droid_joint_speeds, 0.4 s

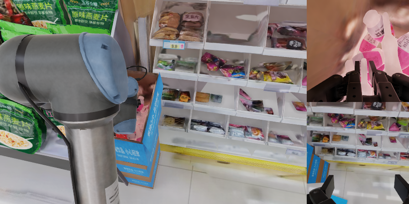R joints -71 -53 -111 -78 82 15, 369 -332 576, 49 2 -87, 2 -100 -1, 88. L joints -85 -131 -123 0 103 -15, 557 255 34, 25 24 -94, 38 -92 -13, 16. Camera 69 3 900, 52 12 -84, 13 -99 -6

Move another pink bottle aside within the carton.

[0.00, 0.00, 0.00, 0.00, 0.00, 0.00, 0.00, 0.00, -0.02, 0.01, 0.01, 0.00, 0.00, 0.82]
